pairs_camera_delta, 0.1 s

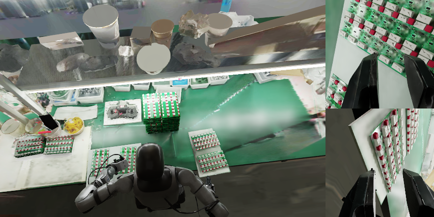R 268 421 1066, 14 -49 86, 6 -87 -50, 27. L -264 341 1129, 21 -8 97, 41 91 -1, 26. Camera 1191, -2 -51 -86

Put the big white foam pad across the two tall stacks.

R: position x=+0 y=+0 z=+0 rotation rx=+0.0 ry=+0.1 rz=+0.0 grip=-1 | L: position x=-2 y=+35 z=-40 rotation rx=+6.3 ry=-3.0 rz=+13.1 grip=-1
